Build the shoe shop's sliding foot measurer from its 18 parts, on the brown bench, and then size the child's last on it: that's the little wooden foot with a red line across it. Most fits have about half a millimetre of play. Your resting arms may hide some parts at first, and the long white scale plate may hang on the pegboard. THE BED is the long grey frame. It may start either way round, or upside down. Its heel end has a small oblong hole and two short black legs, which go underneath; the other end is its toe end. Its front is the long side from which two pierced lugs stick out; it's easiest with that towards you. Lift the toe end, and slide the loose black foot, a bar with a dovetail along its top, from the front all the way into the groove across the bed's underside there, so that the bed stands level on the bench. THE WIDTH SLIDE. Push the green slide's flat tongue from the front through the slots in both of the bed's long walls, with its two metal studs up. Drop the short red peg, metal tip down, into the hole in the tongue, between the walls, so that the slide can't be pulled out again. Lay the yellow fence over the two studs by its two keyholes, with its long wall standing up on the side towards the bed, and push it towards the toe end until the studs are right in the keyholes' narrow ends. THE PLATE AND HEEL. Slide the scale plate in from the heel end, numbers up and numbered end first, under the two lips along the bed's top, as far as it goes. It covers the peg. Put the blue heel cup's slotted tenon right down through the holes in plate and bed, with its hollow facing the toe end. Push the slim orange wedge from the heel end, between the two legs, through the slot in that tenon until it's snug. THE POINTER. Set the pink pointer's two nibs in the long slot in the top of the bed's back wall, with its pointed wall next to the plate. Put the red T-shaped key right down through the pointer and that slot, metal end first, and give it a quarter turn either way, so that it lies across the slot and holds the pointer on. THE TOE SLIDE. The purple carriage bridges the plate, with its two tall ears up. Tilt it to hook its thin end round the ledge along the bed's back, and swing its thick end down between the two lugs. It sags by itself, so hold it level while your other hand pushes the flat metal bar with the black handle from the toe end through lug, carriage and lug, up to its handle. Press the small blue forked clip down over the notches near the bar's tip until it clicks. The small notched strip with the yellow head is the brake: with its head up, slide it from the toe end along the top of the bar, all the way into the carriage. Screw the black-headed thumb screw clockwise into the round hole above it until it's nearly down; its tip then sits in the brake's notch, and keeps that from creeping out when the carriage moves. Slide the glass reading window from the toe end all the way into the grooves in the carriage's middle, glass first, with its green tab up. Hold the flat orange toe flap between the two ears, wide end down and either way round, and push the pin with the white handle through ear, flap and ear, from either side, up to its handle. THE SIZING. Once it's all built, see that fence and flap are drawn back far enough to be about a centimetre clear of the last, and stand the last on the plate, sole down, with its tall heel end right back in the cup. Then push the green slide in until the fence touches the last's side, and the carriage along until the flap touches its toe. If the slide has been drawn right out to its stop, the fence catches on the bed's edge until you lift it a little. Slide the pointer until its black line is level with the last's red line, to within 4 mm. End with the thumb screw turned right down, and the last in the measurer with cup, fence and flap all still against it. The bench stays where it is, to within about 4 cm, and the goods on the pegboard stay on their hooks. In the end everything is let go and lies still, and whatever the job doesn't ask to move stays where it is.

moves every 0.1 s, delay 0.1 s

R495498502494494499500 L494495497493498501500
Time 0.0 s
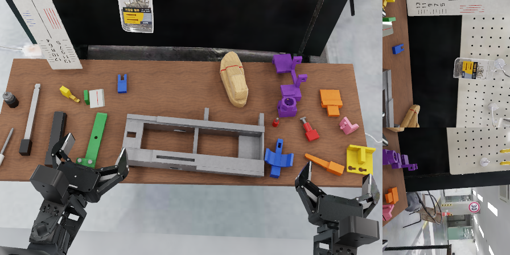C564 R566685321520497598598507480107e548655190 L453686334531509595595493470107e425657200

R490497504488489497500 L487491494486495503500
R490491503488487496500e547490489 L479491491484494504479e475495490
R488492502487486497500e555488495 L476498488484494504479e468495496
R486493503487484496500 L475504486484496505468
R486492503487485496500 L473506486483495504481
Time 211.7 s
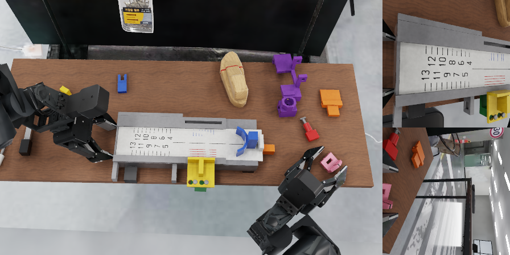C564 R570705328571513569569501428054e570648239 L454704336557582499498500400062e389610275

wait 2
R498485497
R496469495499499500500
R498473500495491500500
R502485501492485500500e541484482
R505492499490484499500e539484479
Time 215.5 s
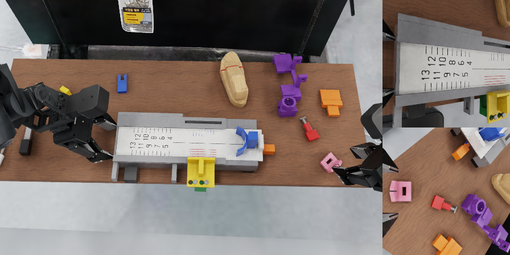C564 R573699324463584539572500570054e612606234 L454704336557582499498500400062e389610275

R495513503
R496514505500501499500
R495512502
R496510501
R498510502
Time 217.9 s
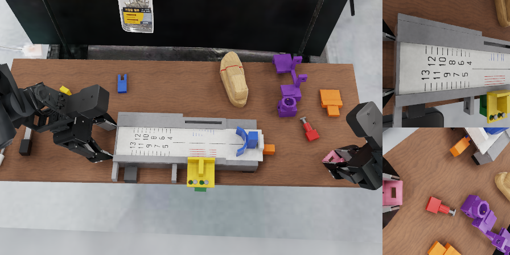C564 R570704326463585538572500569033e610609238 L454704336557582499498500400062e389610275

hold
R497477498
R494455495
R480449505501504499490
R465458509500508499490
R456471511499507500490
R460481511498507499490
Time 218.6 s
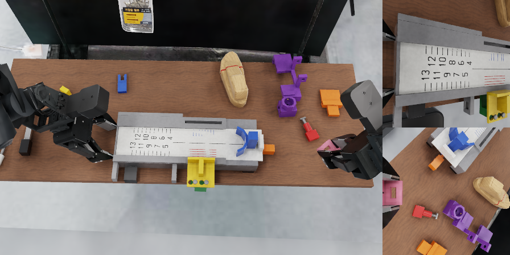C564 R561687326468587538578501562033e611604239 L454704336557582499498500400062e389610275

R462486510498508499490
R474491509499504500490
R474494509499505500490
R470495509498509499490e477519519
R460494510497508500490e471522523
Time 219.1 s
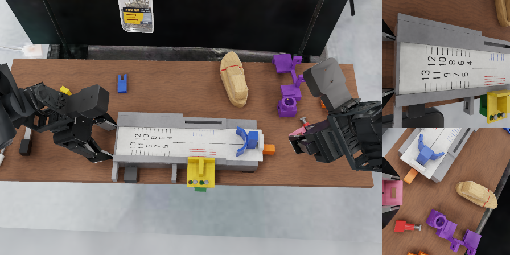C564 R546681331476589539586501551033e604609249 L454704336557582499498500400062e389610275

R472499505497505501490
R473501506498506500490
R470502508497510499490
R460501507496509500490
R473500506498506500490
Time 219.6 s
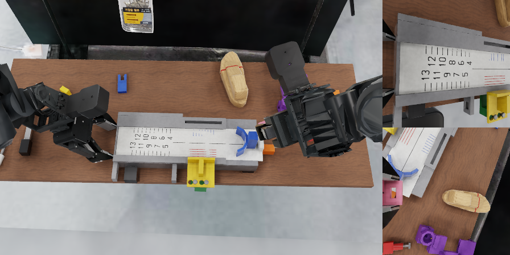C564 R531680335482591537593502538033e591617259 L454704336557582499498500400062e389610275

R473501507498507500490
R470505508496510499490
R460506508496510499490
R473504505498506499490
R474506504497507500490
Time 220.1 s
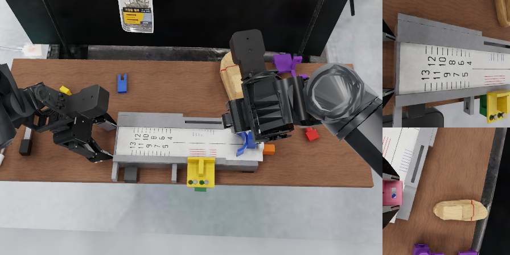C564 R517681339489593535597503523033e577621266 L454704336557582499498500400062e389610275

R474510507496511499490
R467511505496509499490
R477508503497506499490
R484509502498505499490
R489512502498505499490
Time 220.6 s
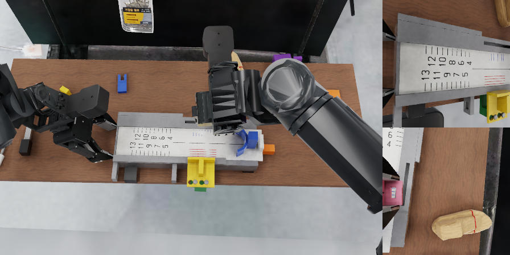C564 R506685342495595531600502508033e565624271 L454704336557582499498500400062e389610275

R489513501498504499490
R492511501499504499490
R493509500499503500490
R495509499498502500490
R495510499498502499490
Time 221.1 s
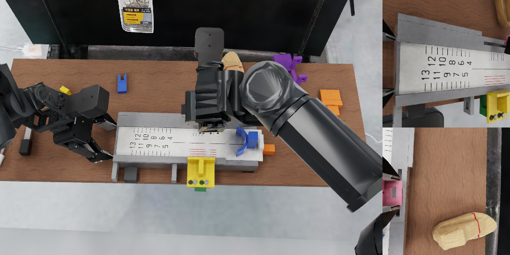C564 R502690343498596529600502502033e559624272 L454704336557582499498500400062e389610275

R494508500499503499490
R494507500e496495504
R497506499e499494504
R502502501
R502501502
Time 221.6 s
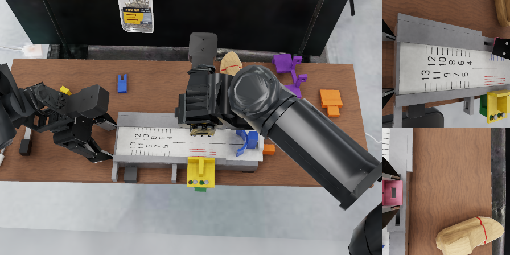C564 R499693343499596528600502499033e557623273 L454704336557582499498500400062e389610275

hold
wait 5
R501501500
R501502500500501499490
R501504500
R500505499
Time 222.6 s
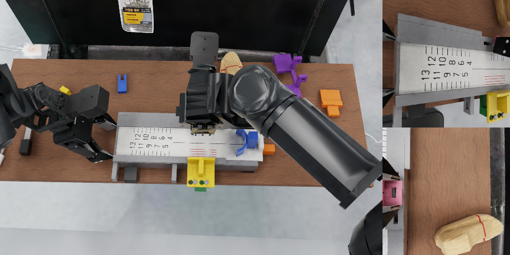C564 R500693344500596528600501498033e557623273 L454704336557582499498500400062e389610275

R500506499
R500507498
R500505498e501497502
R500504498e502497502
R502504497
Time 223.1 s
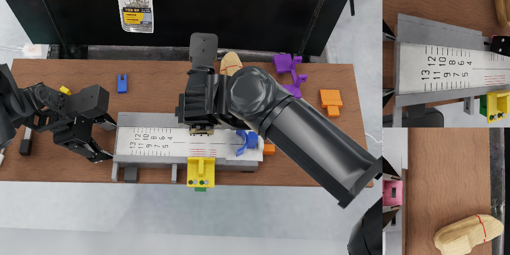C564 R500694344500596529600501497033e556623274 L454704336557582499498500400062e389610275

R502504497
R502504497
R502504497
R502504497
R502504497
R502504497
R502504497
R502504497
R502504497
R502504497
R502502497
R502500498
R502500498
R501501498
R501501497
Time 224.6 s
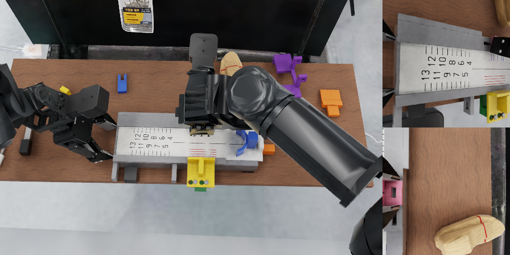C564 R500694344500596528600501498033e556622274 L454704336557582499498500400062e389610275

R501501497
R501502497
R501502498e502497502
R501501498e502496502
R502500499
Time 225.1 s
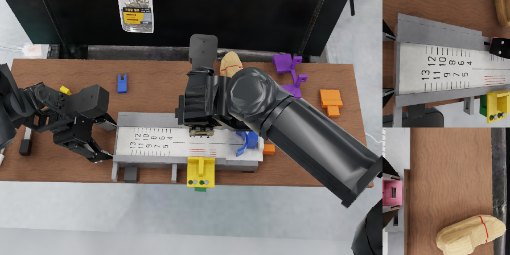C564 R500694344500596528600501497033e557622274 L454704336557582499498500400062e389610275

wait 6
R500501500
hold
R500502500
R500503500
R500504500
R499503500
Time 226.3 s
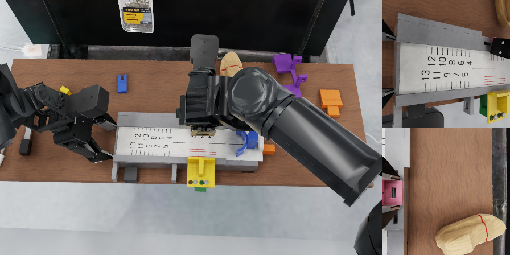C564 R500695344500596528600500498033e557621274 L454704336557582499498500400062e389610275

R499502499e498496503
R498501499
hold
hold
hold
